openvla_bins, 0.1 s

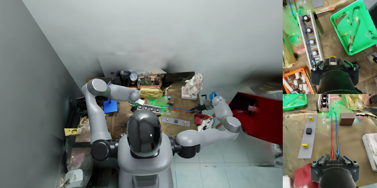R 459 164 1582, -54 32 78, 19 -85 48, 20. L -55 156 1512, 3 49 87, -40 81 -44, 25. Camera 1502, -2 -49 -87

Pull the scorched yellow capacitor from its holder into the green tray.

128 128 128 128 128 128 51 128 141 124 128 132 133 0
